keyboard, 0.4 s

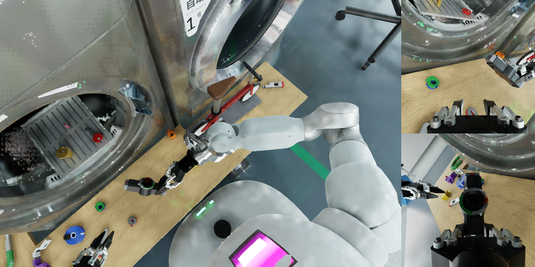R -151 857 71, -71 47 -53, -9 68 72, 36. L -305 832 -78, 26 59 76, 88 -47 6, 39. Camera 1180, 0 95 31, 100 0 0

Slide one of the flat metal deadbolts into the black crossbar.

R> a14 f7 w7 i12 q10 x16 L> a29 f12 s33 k1 e7 j14 x1
